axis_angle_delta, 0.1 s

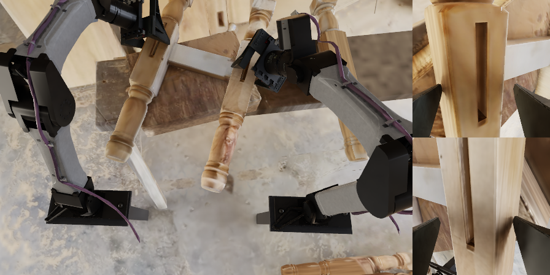R 360 -116 156, 54 39 -74, -23 -79 -58, 87. L 446 145 159, 28 -59 -76, -20 -80 56, 87. Camera -44 -12 815, 30 0 -95, 3 -100 1

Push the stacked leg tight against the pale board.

right position: -0.4 -0.8 0.2; rotation: 0.63 -0.72 -0.30 0.3
left position: 0.0 0.0 0.2; rotation: -0.80 0.22 -0.56 1.8
